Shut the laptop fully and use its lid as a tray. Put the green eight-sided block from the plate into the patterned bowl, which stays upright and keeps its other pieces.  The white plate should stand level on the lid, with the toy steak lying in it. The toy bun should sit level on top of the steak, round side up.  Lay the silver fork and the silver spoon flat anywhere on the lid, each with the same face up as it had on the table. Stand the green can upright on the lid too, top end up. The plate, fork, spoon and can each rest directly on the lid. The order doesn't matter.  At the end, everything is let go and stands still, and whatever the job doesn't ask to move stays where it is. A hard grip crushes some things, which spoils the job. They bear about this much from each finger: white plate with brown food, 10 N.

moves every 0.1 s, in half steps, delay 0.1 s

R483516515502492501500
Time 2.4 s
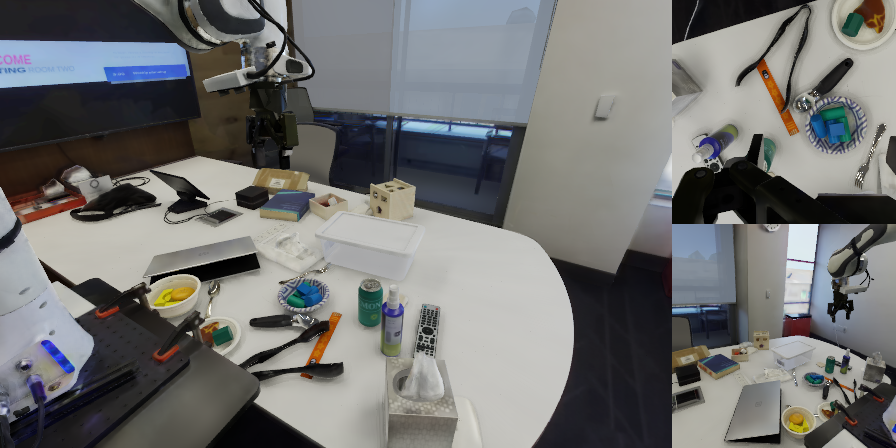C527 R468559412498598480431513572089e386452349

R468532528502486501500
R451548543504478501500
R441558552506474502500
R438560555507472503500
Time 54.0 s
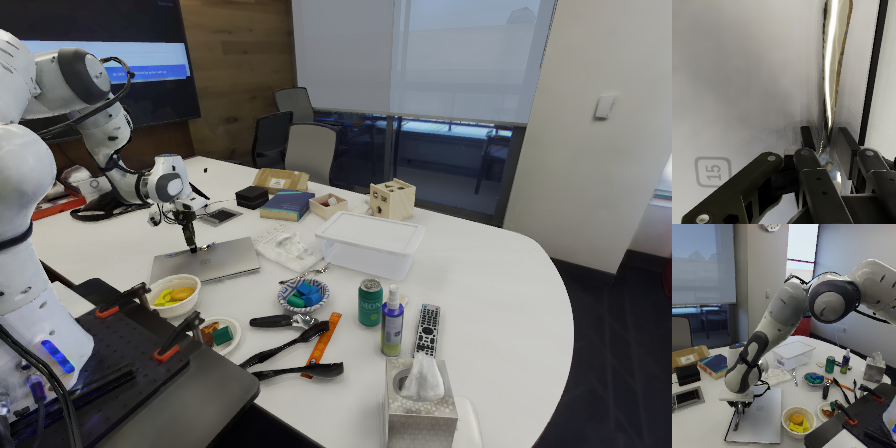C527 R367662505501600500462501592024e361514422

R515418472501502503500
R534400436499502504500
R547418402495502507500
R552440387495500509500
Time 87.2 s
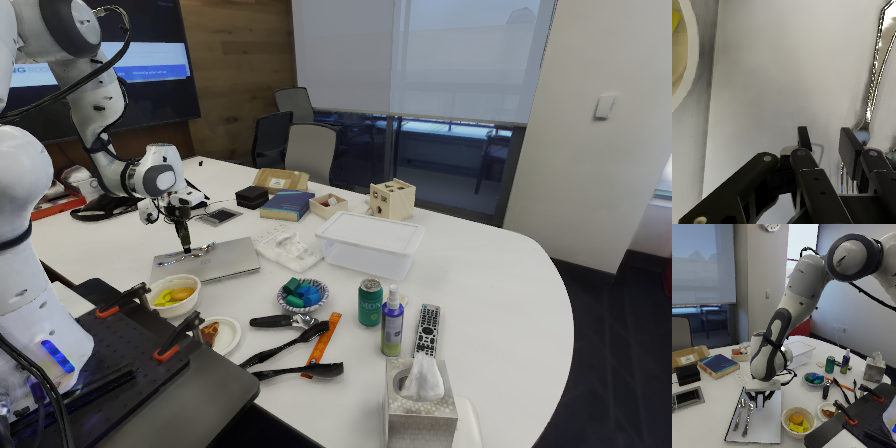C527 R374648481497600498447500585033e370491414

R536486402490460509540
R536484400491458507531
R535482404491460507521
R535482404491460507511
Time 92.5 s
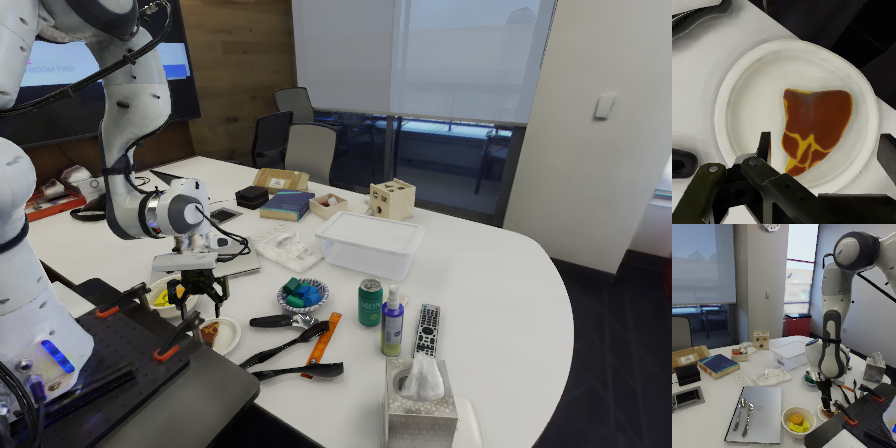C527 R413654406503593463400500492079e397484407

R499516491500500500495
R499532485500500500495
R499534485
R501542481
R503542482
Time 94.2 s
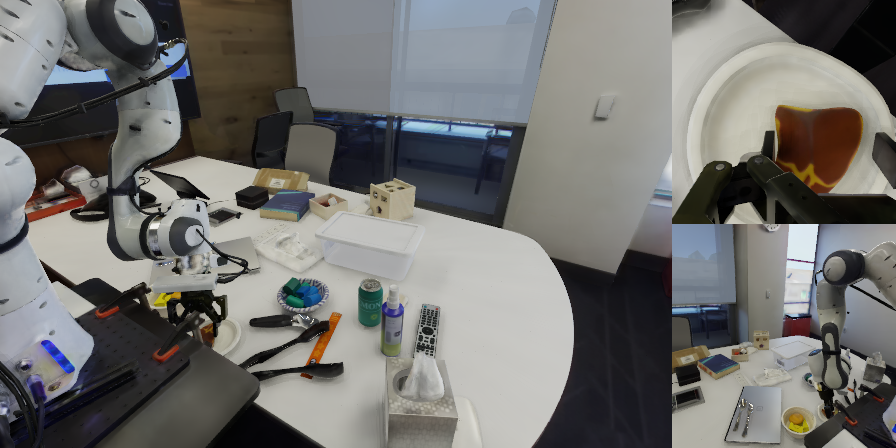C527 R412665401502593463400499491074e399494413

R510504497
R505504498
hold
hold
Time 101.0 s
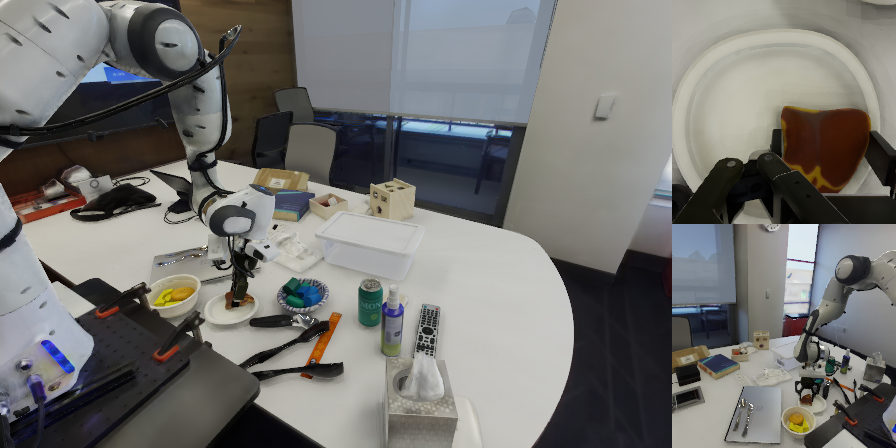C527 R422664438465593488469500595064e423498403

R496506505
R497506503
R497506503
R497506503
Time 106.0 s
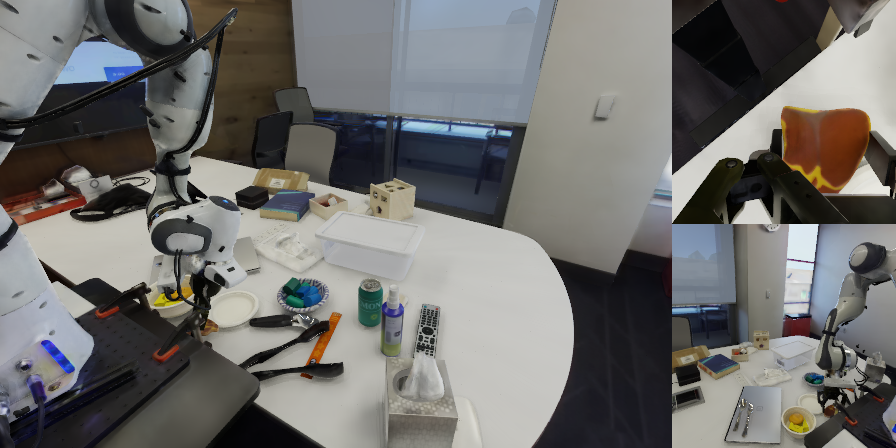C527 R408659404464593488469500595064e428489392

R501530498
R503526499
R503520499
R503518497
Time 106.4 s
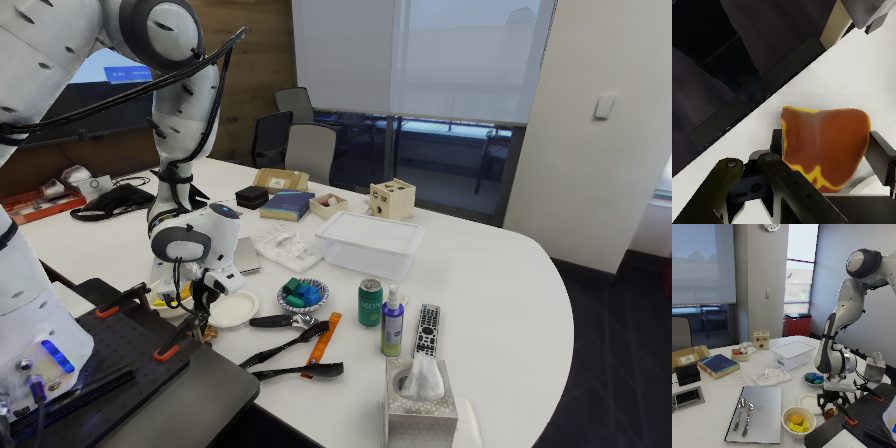C527 R407663404464593488469500595064e430493393

R503518497
R504520495
R504516495
R505510493
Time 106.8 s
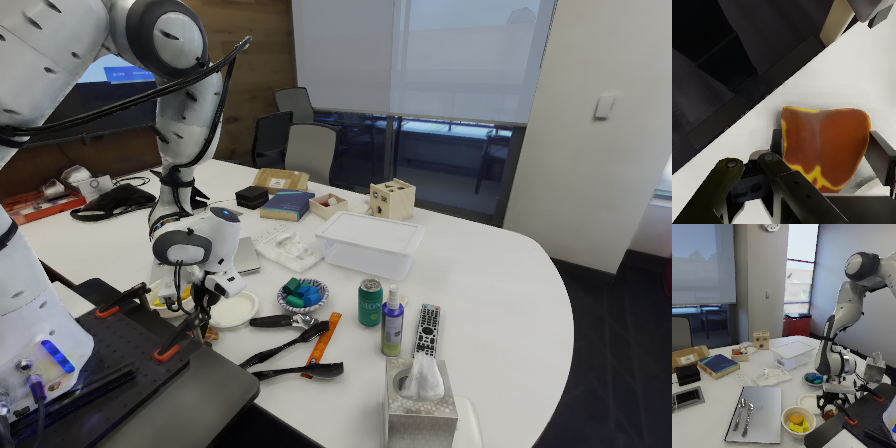C527 R407665404464593489469500595064e431496394

R505506493
R507504494
R507502494
R507502494
R505502493
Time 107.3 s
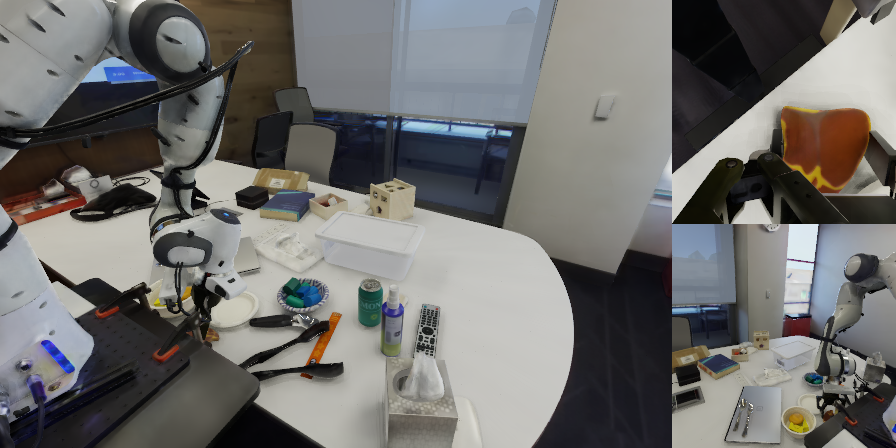C527 R407666405464593489469499595064e431497394

R503502493
R502500494
R502500494
R501500496
R501500496
R500500496
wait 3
R499500497498502499514
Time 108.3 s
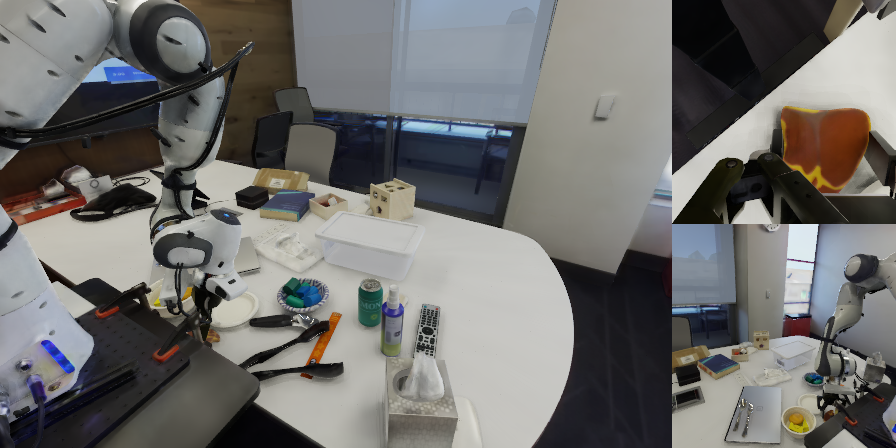C527 R407666404464593489469500595064e432497394

R498498499498502499513
R498498499500500500513
R497498501500500500508
hold
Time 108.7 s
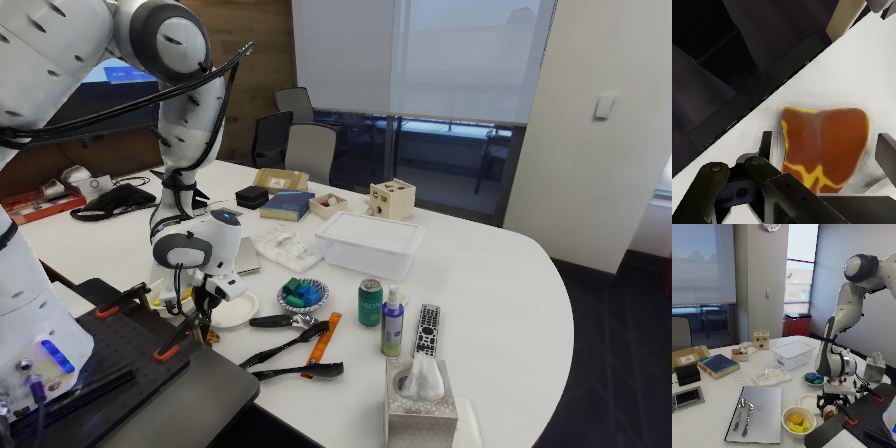C527 R408666403464593489470500595077e431497394

hold
R499498504
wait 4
R499472502
R499446502
R509426521494504498500
R516410536486510497500
R523422552475518492500
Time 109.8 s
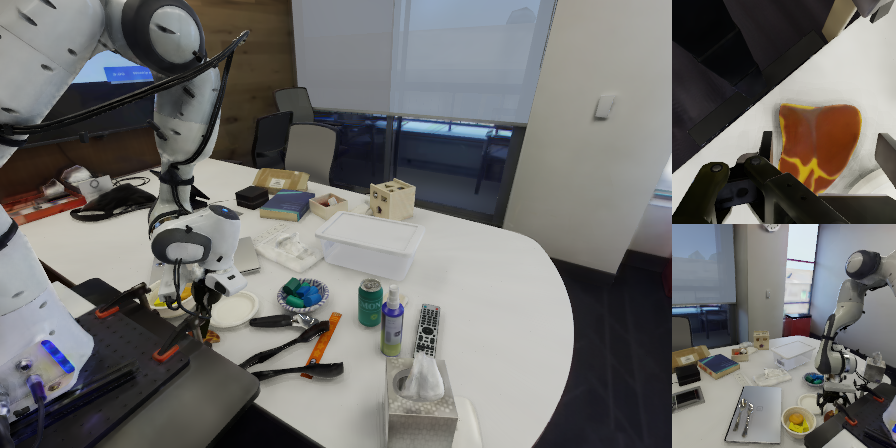C527 R408662405465593489470501595077e428493394

R529438558466522489500
R533462571460526487460
R538480579458528488460
R546492580456530487460
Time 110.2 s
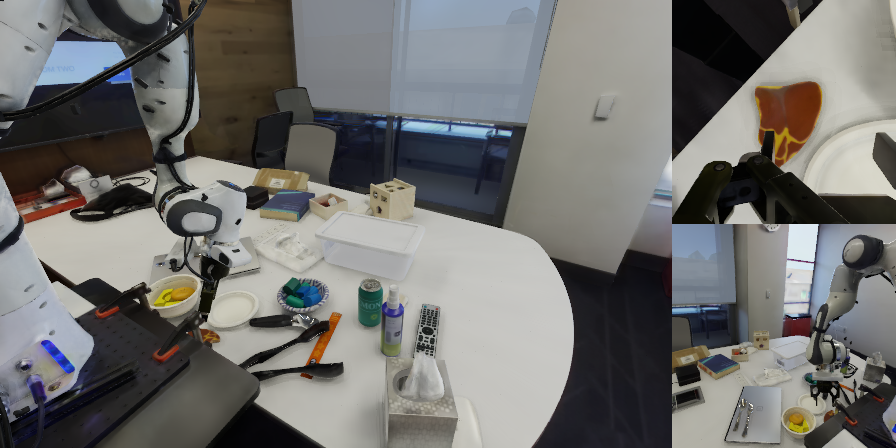C527 R412654414469593478481516597069e413484400

R556500577454530486460
R562508573452530486468
R565516570450528485478
R567518571451528483489
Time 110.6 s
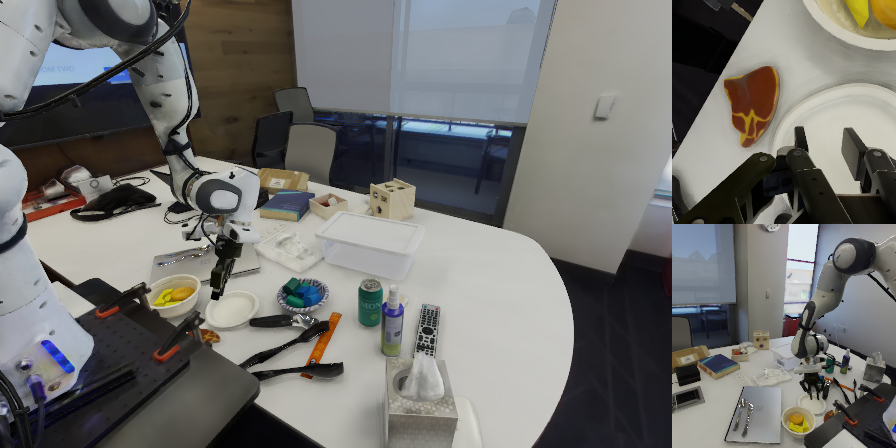C527 R417651427470589465498536593027e403488407

R567520571449528482500
R566518573449526482500
R566518568451524483500
R557518552460518487500
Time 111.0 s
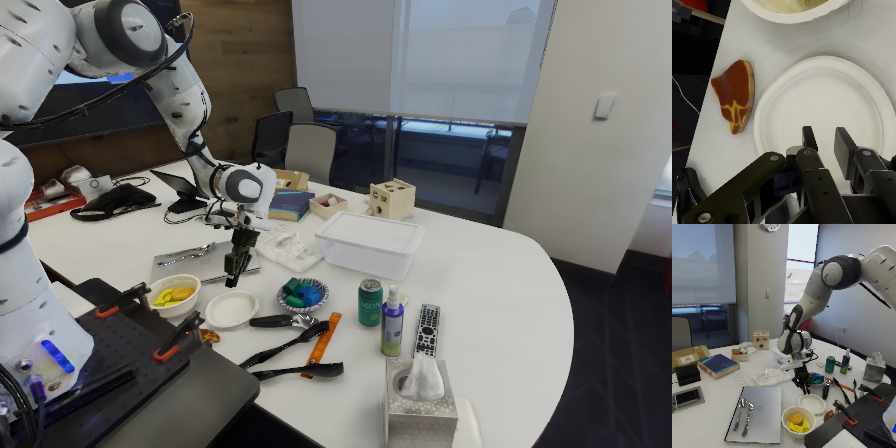C527 R423651439469582452514554583021e401499415

R552518542465516486500
R548514531466514487500
R546510526468512488500
R538506517474508490500
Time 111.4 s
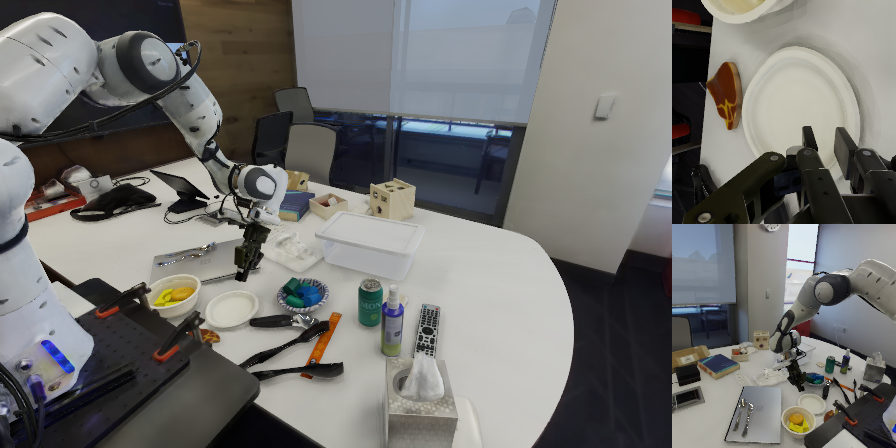C527 R427653447468576444524564573021e402511419

R538508513478506491500
R535508509479504492500
R534508507479504492500
R533506504483504493500
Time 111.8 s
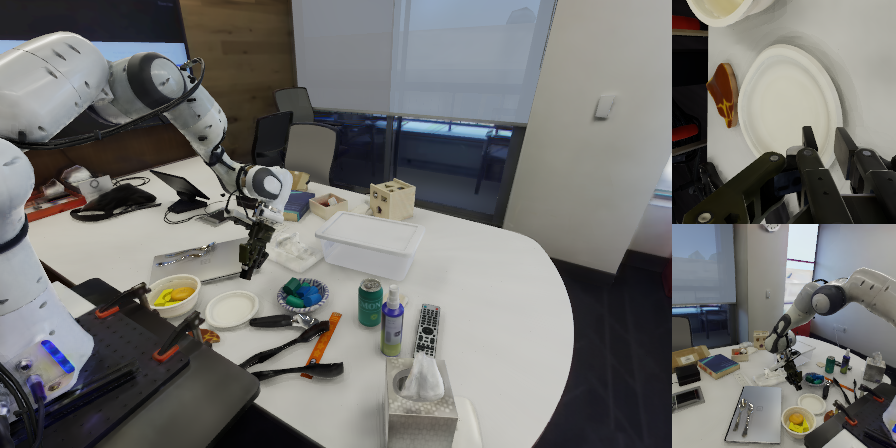C527 R429654451468573440528568568021e403519421

R532508502485504494500
R530510499488502498500
R529512496488502498500
R526508493490502498500
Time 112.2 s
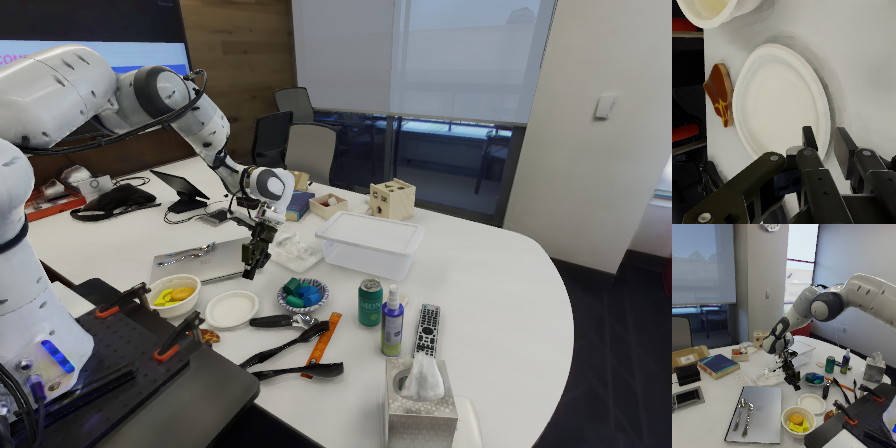C527 R430656453468572438530570565021e404525422

R523504492491500496500
R521498489491500496500
R520494488491500496500
R520492488491502496500
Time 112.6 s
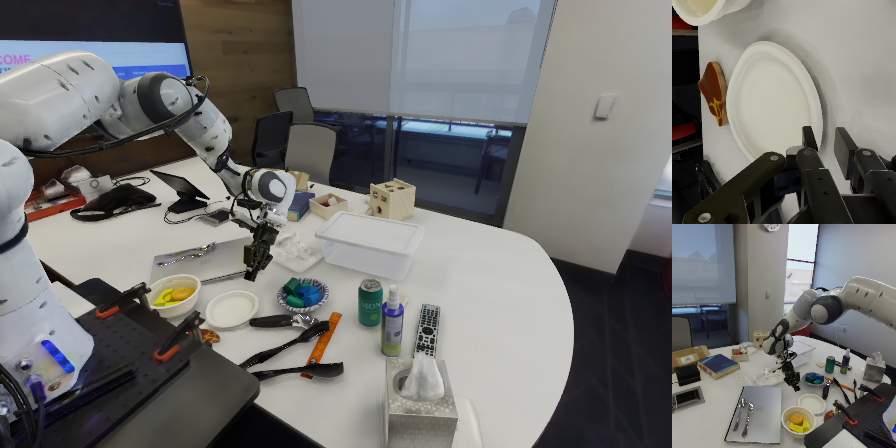C527 R431657453468572438530570565021e405527422

R518492488491502496500
R517496489494502500500
R511500494
R506502496
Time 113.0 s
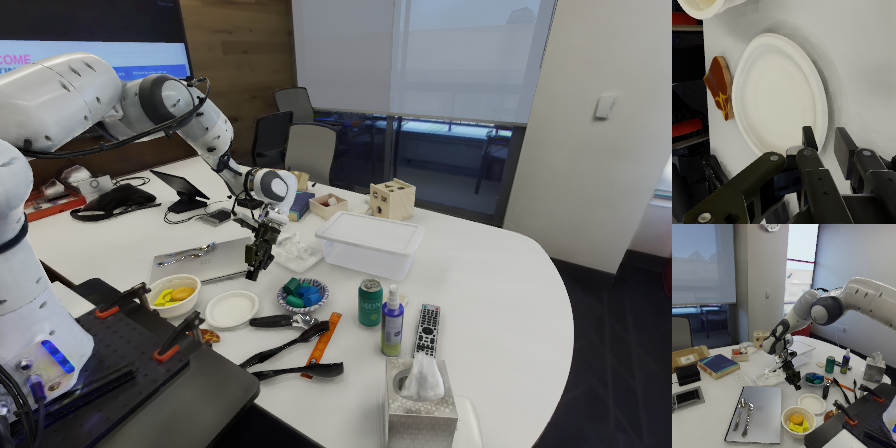C527 R433656452469570436531572563021e405528421

hold
hold
R495498502
R495498502
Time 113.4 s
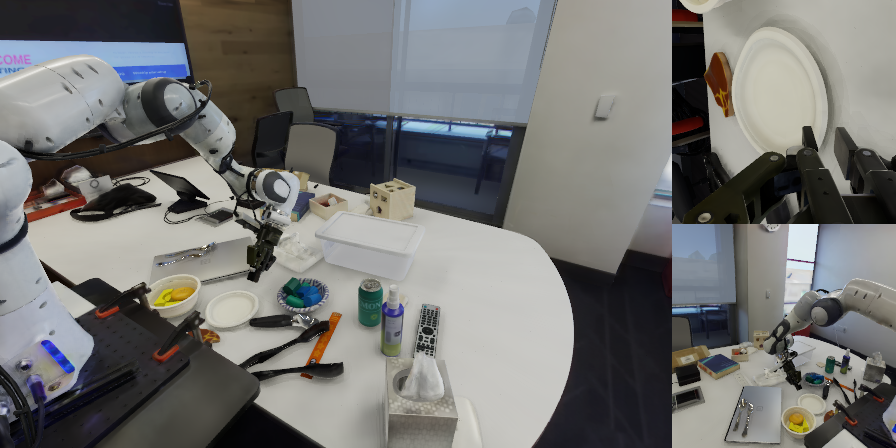C527 R434657451468569435531572562021e406529421

R497498501
hold
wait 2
R497512497495500502500
R495526492488500504500
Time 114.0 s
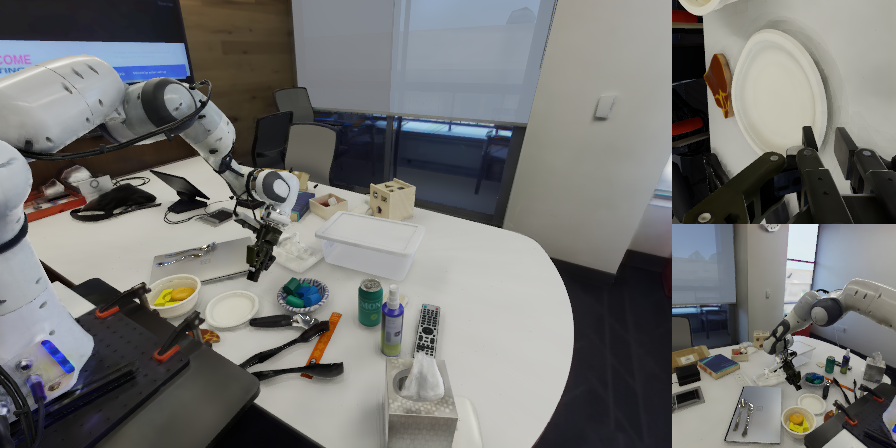C527 R433657452468569435531572562021e406530421

R494536489484500507500
R494546489484500507500
R498542493490500505500
R498532493
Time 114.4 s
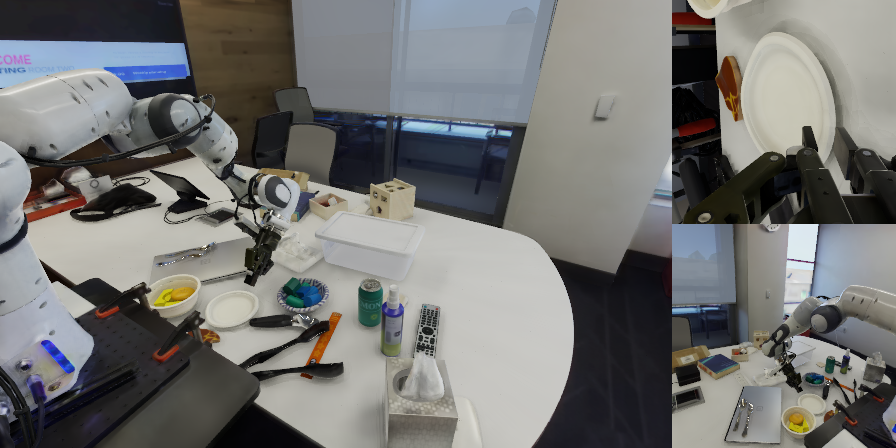C527 R432659449466563430528578556021e407537421

R498520493
R495510492
R495506492
R492504486
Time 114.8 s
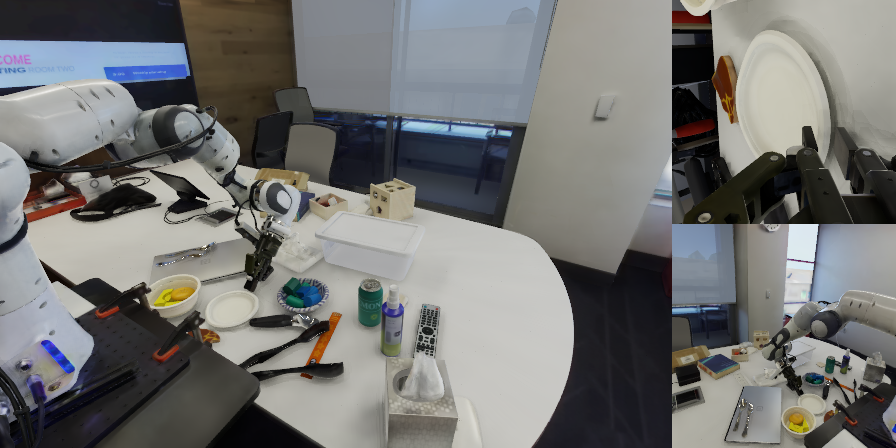C527 R431662448465561429528579555021e408541420

R490504481
R489504483
R492502488
R494500493
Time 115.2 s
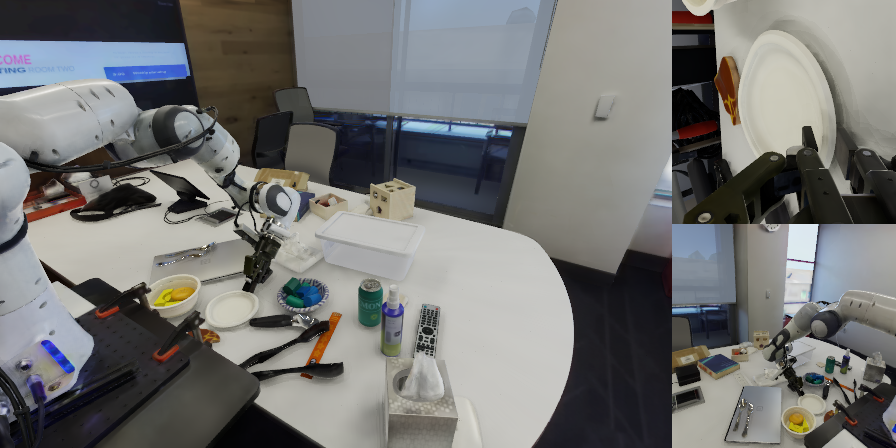C527 R430663446465560428528580553021e408541420

R497498497
hold
hold
R496498494
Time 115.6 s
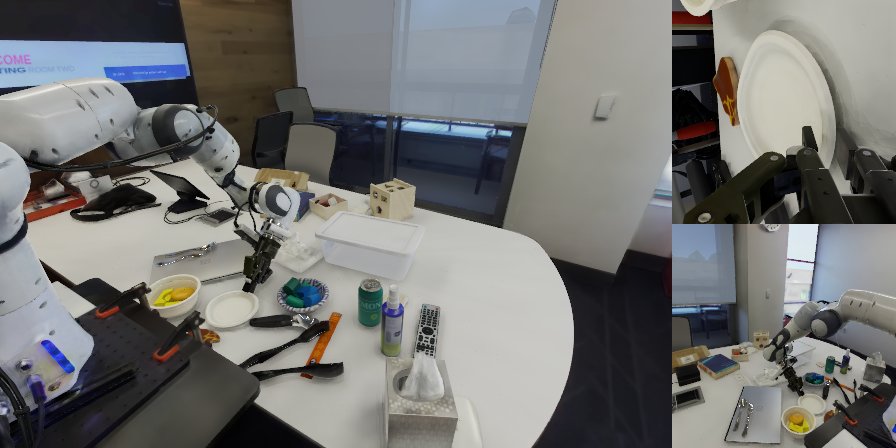C527 R431663446465561429528579554021e408540420

R494500489
R494502487
R497504490
R500504494
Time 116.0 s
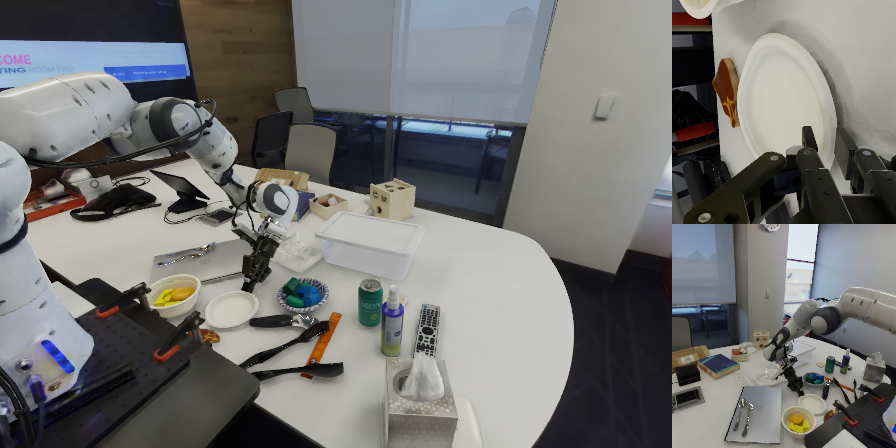C527 R430663446466562429528579555021e407538421

hold
hold
R503500503
R503500503
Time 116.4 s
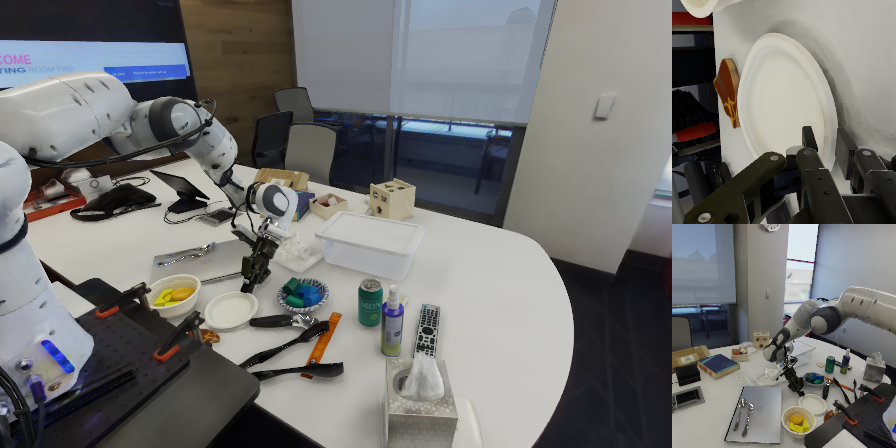C527 R429663445466562429528579555021e407538421

R503500503
R503500503
R504500501
R504502501
R504502501
R504502501
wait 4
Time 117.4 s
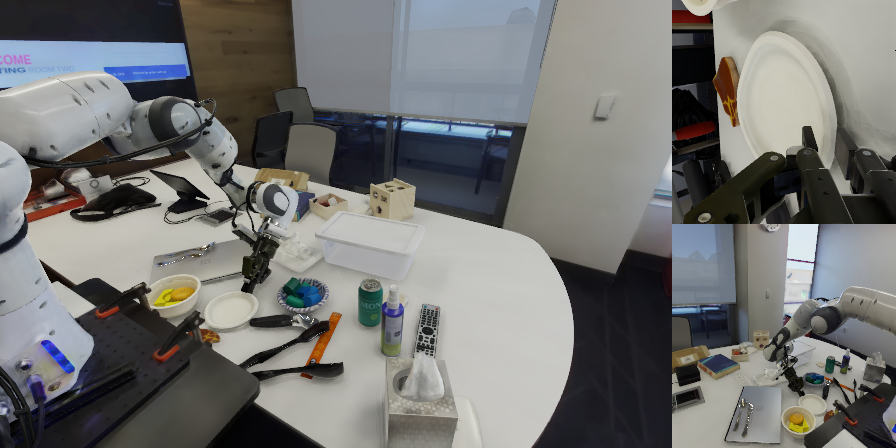C527 R430663445466562429528579555021e407537421

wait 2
R498502499499500502488
R498502499499500502488
R498502499499500502491
hold
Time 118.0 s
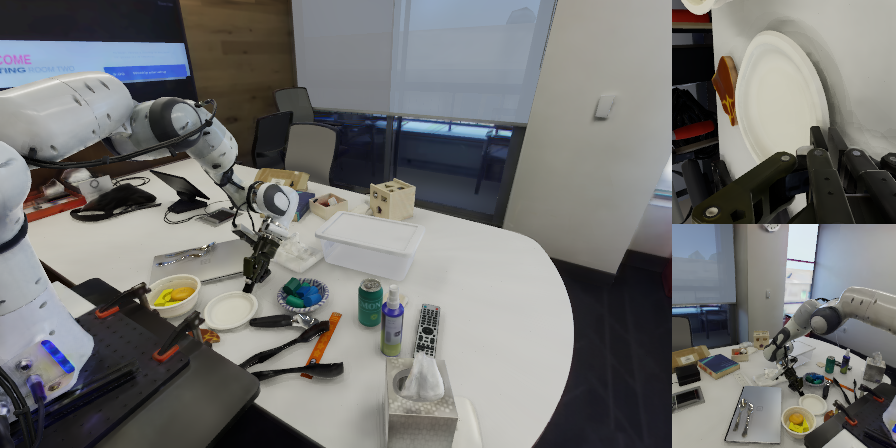C527 R430663445466562429528579555009e407538421

hold
hold
R497496501
R497496501
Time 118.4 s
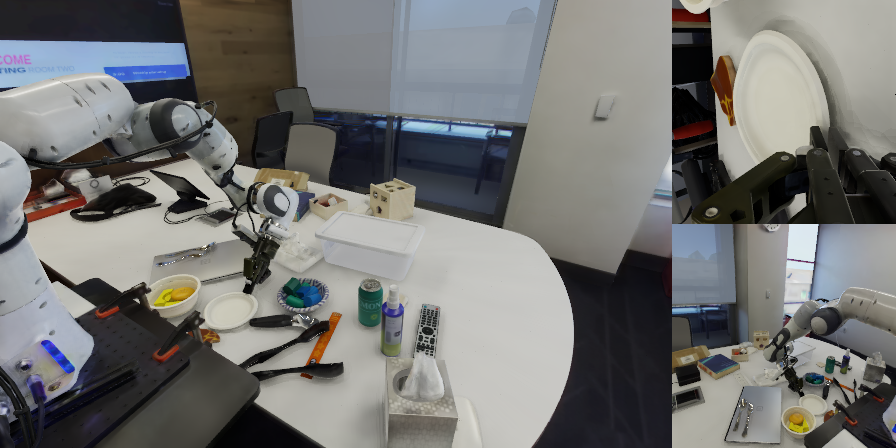C527 R430664445466562429527579555009e407538421

hold
hold
R491502486495500502500
R484506470489500506500
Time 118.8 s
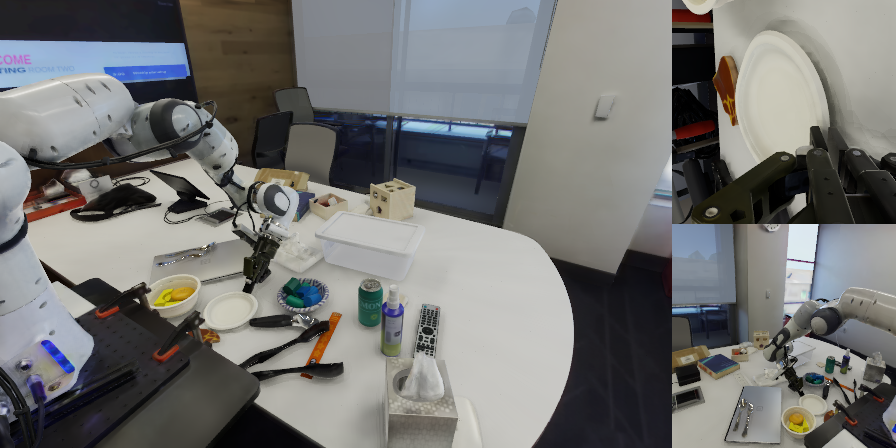C527 R430663445465561429527579555009e407539421

R478508457484500507500
R477510455484500507500
R483510467490500505500
R485506473495500502500
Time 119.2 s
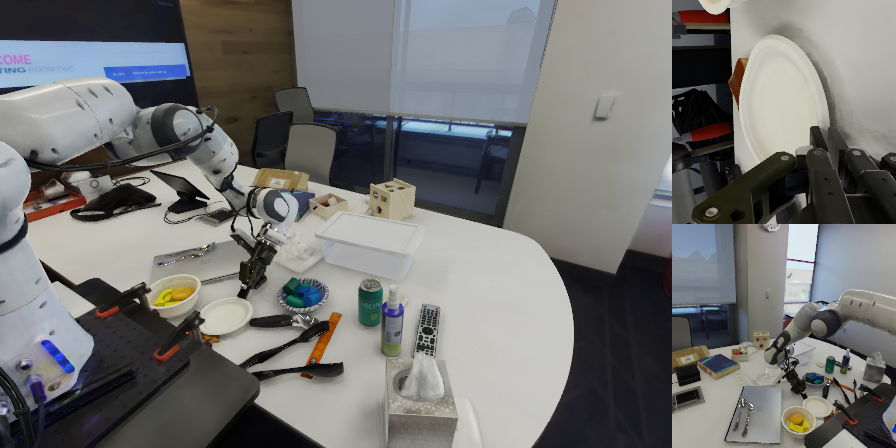C527 R427664439463555425524584549009e407541421

R487500478
R485496477
R486494475
R485494479
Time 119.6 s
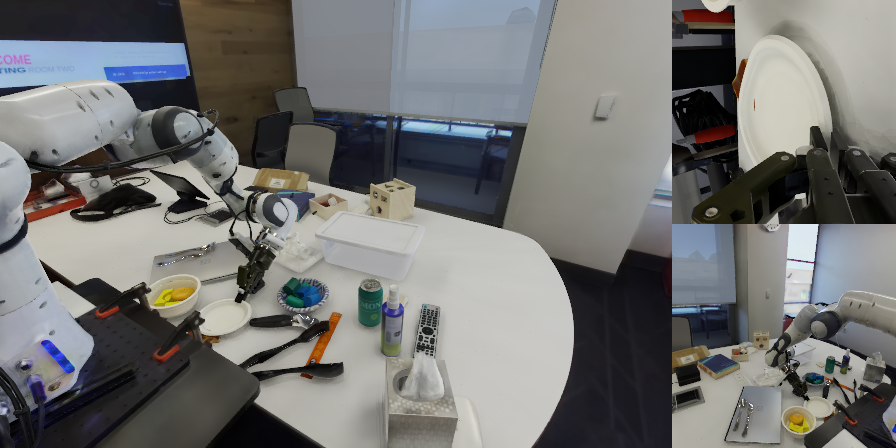C527 R426665436462552424524585547009e407542420

R485494479
R485494479
R483494476
R486494482
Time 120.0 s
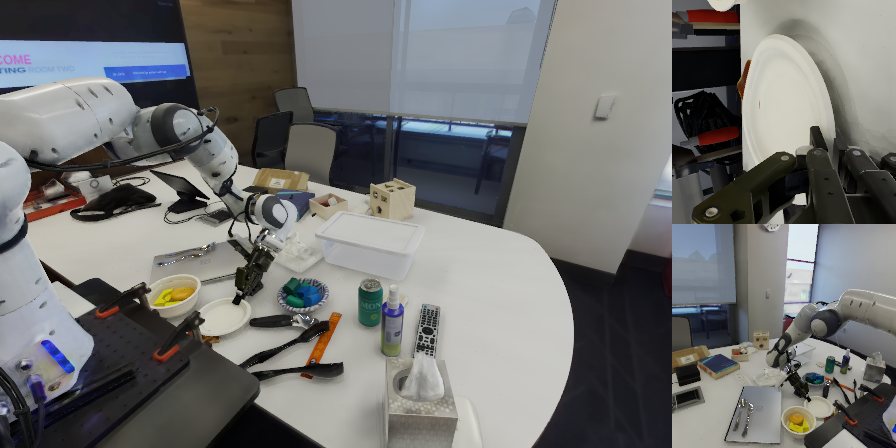C527 R425665434461551423523586546009e407540421

R487494484
R489494489
R490496492
R491496495
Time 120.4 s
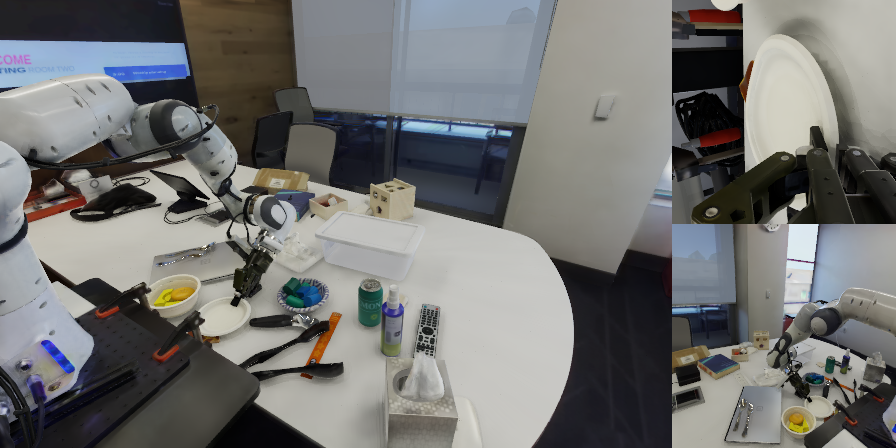C527 R424665432461551423523586546009e406539421

R493496495
R493494491
R491494484
R493498478
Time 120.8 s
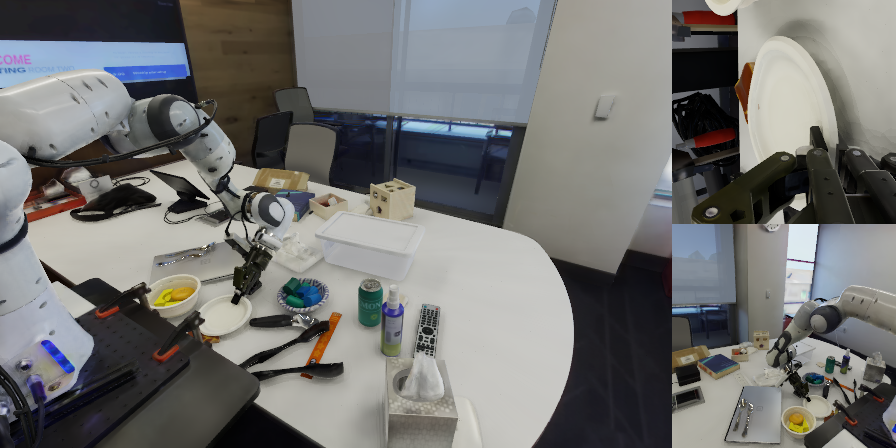C527 R424664434463554425524584549009e406536421

R495502479
R499504485
R502504494
R504502501
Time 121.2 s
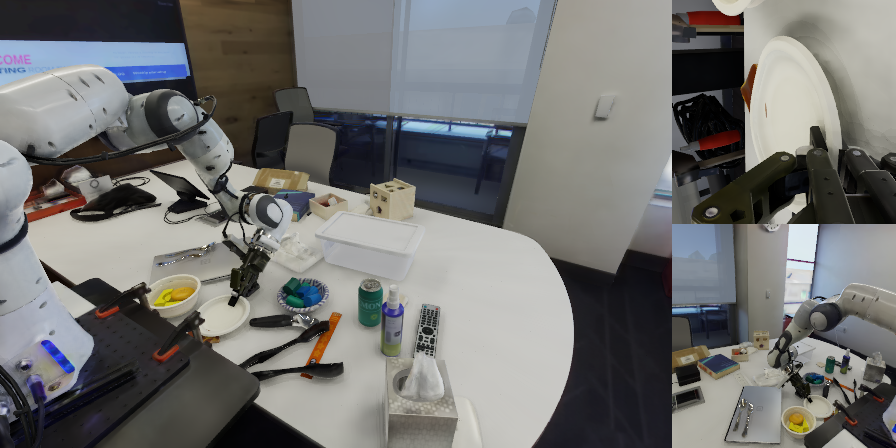C527 R423664431462553424524585548009e405534422

R505502504
R505502504
R502502505
R502502505
R502502505
R502502505
hold
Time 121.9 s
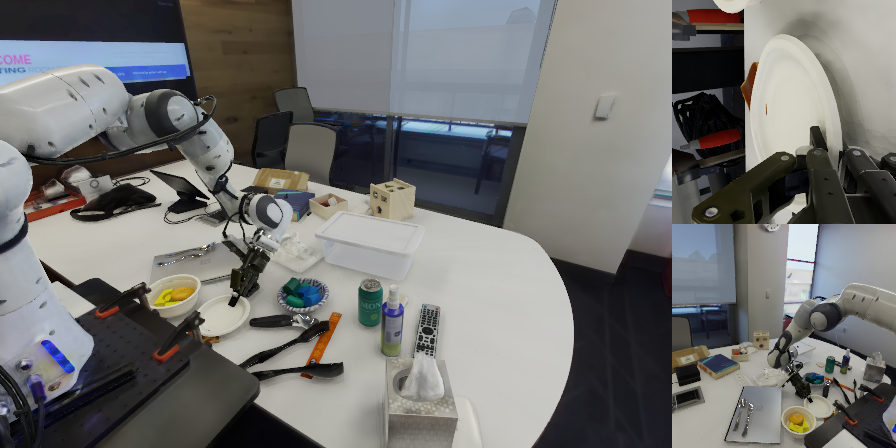C527 R423664431463553424524585548009e405534422

hold
hold
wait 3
R501488498492500503500
R501474498487500506500
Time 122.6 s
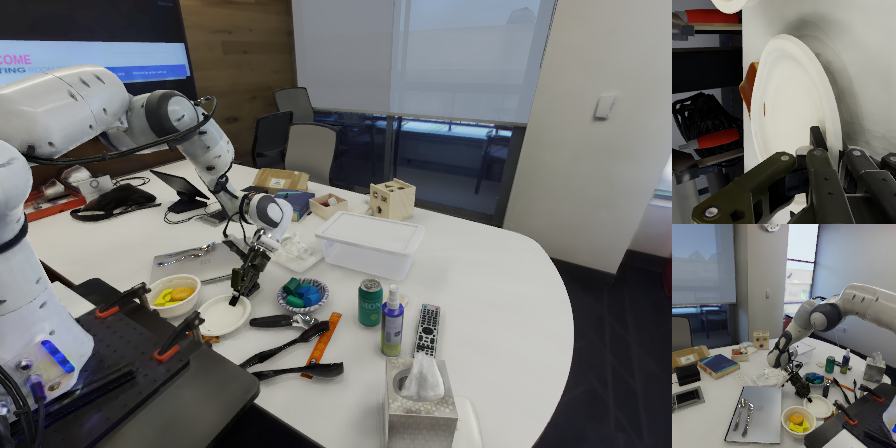C527 R423664432463553424524585548009e405535421

R500458500490500505500
R499452502492500503500
R499452502
R497450501
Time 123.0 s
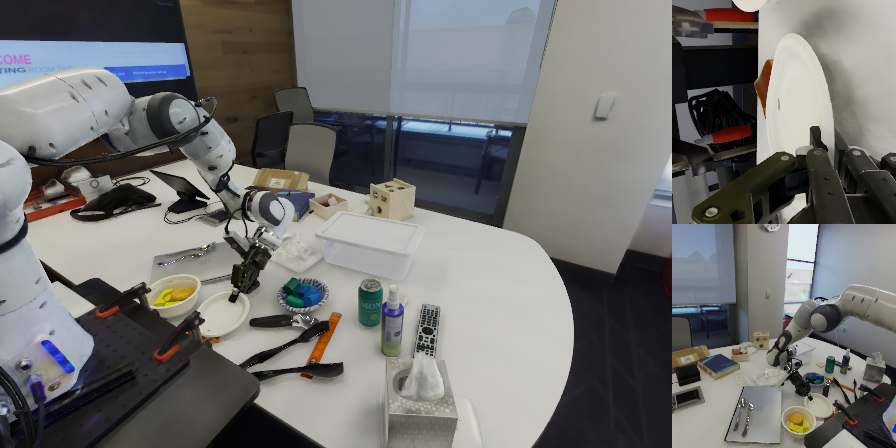C527 R424660432462549422522587544009e406535421

R496458499
R495466496
R494474493
R494478489
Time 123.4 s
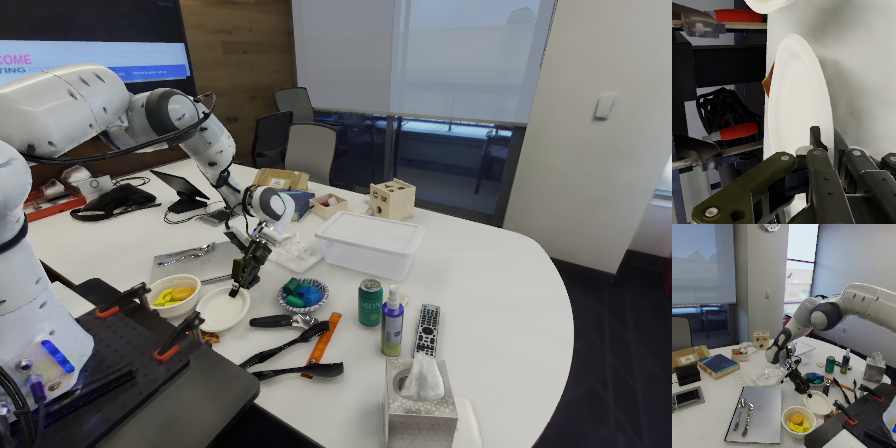C527 R424657433462549422521587544009e406534421

R494480489
R495482492
R496486494
R497490497
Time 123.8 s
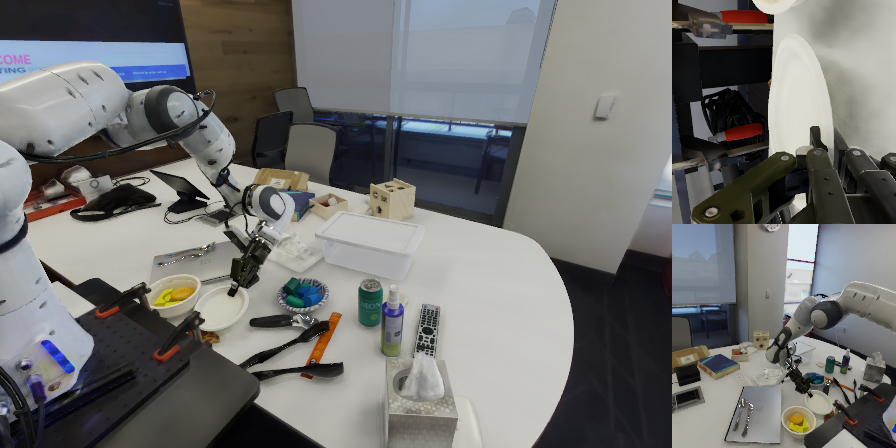C527 R424655432461548421521588543009e406532421

R496496499
R498500499
hold
R502504501
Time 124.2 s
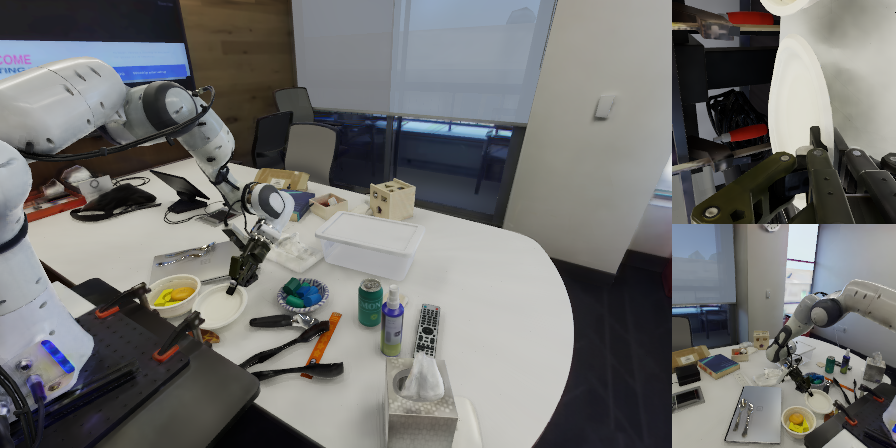C527 R423654432461548421521588543009e406530421

R504506501
R504504501
R504504501
R504504501
R504506501
R504506501
R501506503
R501506503
R501506503
R501506503
R501506503
R502504501
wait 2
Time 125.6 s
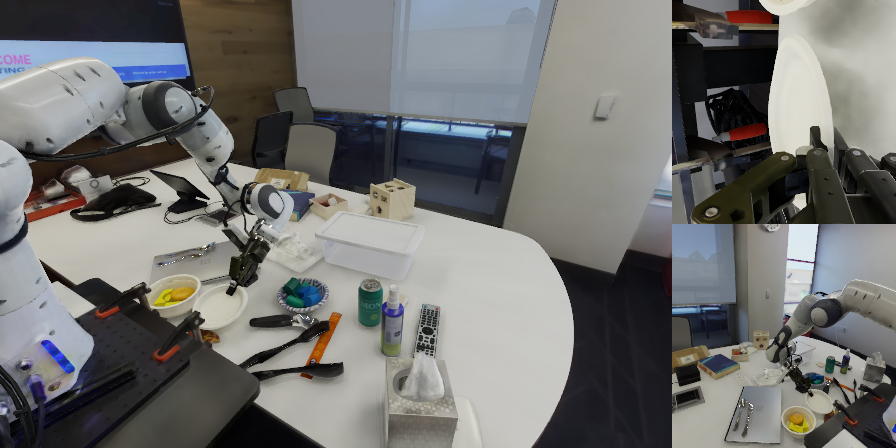C527 R423654432462548421521588543009e405530421

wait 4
R499474502
R499446502
R492420514500496500500
R482398523500494500500
R475408520497478501500
R473426515497464503500
